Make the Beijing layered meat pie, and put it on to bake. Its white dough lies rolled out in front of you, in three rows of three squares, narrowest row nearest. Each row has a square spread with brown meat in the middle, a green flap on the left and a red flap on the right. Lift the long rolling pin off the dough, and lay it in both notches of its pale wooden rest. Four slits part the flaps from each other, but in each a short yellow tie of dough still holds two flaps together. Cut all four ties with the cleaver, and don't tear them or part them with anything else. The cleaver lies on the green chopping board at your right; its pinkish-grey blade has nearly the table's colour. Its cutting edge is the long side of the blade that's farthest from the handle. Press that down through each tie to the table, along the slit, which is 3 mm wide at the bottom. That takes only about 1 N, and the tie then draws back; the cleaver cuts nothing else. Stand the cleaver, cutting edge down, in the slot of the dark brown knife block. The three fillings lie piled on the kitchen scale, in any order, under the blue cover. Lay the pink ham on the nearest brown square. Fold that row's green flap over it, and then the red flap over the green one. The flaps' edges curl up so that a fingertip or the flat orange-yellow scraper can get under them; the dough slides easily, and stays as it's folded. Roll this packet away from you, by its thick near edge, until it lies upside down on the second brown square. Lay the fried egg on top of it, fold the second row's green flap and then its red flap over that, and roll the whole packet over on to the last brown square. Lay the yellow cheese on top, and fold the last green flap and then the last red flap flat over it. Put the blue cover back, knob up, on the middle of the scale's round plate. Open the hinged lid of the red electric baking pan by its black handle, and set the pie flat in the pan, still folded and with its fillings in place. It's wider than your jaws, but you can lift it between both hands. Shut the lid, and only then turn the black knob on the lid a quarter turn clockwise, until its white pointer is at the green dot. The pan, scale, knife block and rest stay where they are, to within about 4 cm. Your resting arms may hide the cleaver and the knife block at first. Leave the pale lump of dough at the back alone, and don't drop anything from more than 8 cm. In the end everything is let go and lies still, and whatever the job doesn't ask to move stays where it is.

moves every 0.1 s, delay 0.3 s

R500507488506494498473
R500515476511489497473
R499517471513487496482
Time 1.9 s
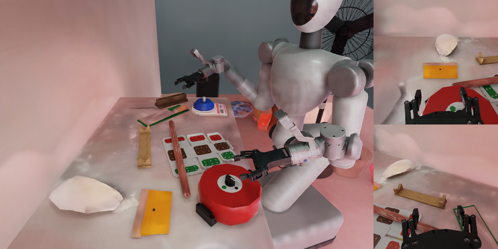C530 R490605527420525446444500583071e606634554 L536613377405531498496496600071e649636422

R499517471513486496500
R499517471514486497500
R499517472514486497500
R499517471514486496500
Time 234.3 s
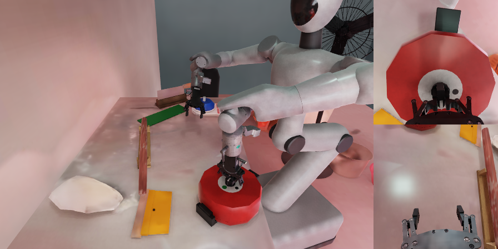C530 R508630488493573432408470477069e565586593 L536642391508599508574500432012e603548377

L501501499500500499521
L501501499500500500521
L501501499499500500518
L502501498499500499505
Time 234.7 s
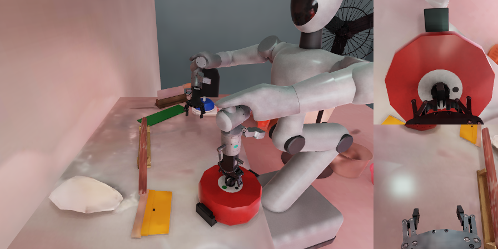C530 R508630488493573432408470477069e565586593 L536642391509599507564500423013e602548378

L502501497
hold
hold
hold
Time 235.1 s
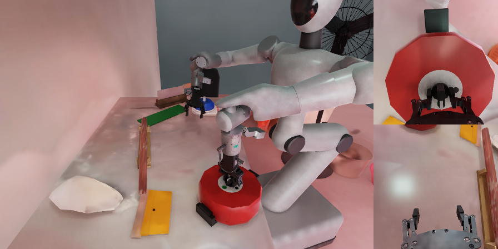C530 R508630488493573432408470477069e565586593 L536642391509599507564500423032e602548378

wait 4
L500483500500494500539
L500465500500488500539
L497454499500486502527
L498455499499486502509
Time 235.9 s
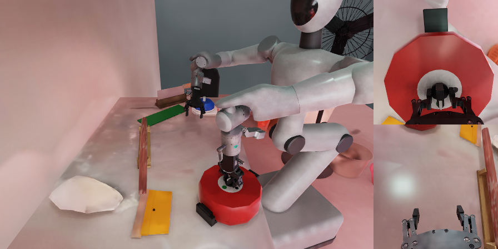C530 R508630488493573432408470477069e565586593 L537641391510599507565499424038e602547378

L498473499499492501500e506482503
L497490499e501490504
L499498498
L498498500
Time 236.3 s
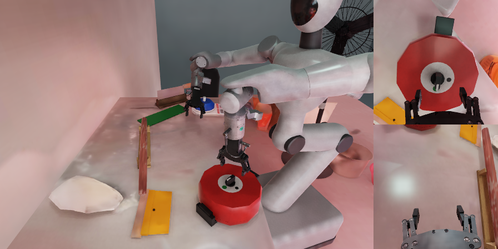C530 R508630488493573432408470477069e565586593 L537626391508599508578499438070e606541378

L498498501
L499498501
L499498501
L499498500
L498498500
L498498500
L499498500
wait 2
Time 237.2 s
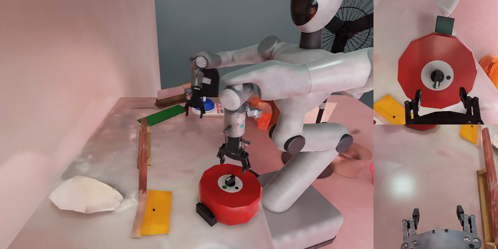C530 R508630488493573432408470477069e565586593 L536625391508599508579498438070e606539379

hold
hold
hold
hold
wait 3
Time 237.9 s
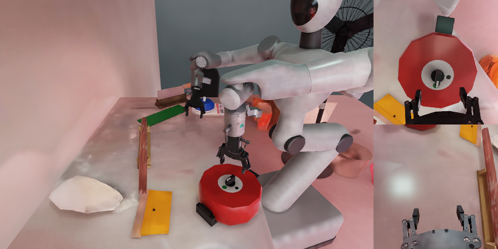C530 R508630488493573432408470477069e565586593 L536625391508599508579498438070e606539379

hold
hold
hold
hold
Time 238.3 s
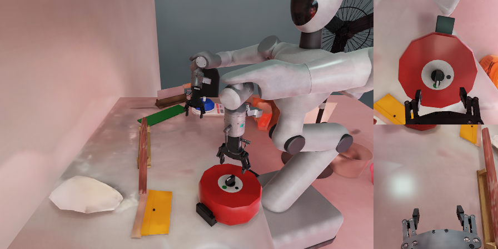C530 R508630488493573432408470477069e565586593 L536624391508599508579499438070e606539379

hold
hold
hold
hold
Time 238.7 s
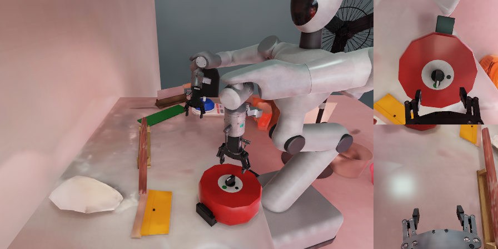C530 R508630488493573432408470477069e565586593 L536624391508599508579499438070e606539379

done
